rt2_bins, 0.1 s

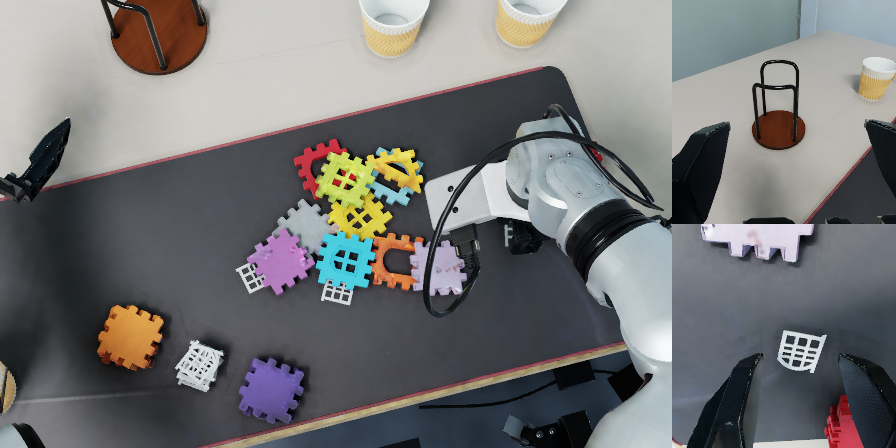R 323 -226 37, -2 0 -100, 100 -3 -2, 43. L 460 193 185, 77 -62 -15, -63 -78 0, 82. Camera 58 1 929, 32 -6 -95, -19 -98 0

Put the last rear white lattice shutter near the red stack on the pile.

0 128 127 127 128 128 128 118 128 128 128 128 128 128 0
